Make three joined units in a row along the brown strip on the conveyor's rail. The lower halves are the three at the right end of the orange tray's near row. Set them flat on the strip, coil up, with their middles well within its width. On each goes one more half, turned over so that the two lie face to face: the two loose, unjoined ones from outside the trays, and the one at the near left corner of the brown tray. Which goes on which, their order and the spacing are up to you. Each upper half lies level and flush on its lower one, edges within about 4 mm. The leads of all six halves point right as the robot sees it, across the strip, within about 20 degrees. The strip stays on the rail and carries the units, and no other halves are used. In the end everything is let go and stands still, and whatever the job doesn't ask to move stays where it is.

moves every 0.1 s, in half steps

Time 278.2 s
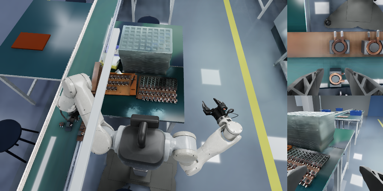C561 R612748379473526593596501528083e575771282 L382801369501600500490500401034e423670357

hold
hold
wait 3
L494510501
L488522503
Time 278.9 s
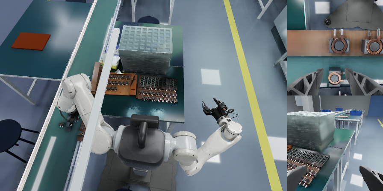C561 R612748379473526593596501528083e575771282 L381802369501600500491500400034e422671358

L486534503
L483540504502502502500
L490528503
L496516502
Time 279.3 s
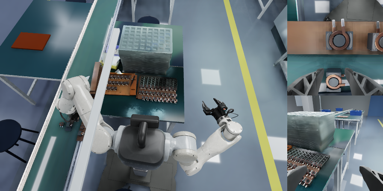C561 R612748379473526593596501528083e575771282 L378809369500600500490500400034e419676359

L498506504500502500476
L500502500500500500476
L502502500500500500487
L502502500500500500490
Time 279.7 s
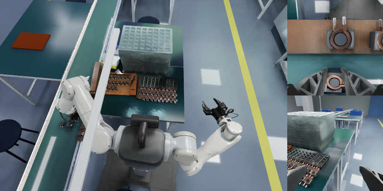C561 R612748379473526593596501528083e575771282 L378809369500600500490500400021e419677359

L502502500500500500490
L500502500500500500490
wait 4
L500486500
L500472500
L502450502500496500490
L504436502500492500490
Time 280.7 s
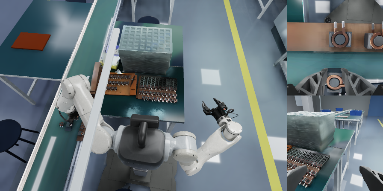C561 R612748379473526593596501528083e575771282 L378802369500600500492500400021e421672357

L511448513500470500490
L518466520500452500490e510466483
L524482524500442500490e500474482
L529490531502434500490
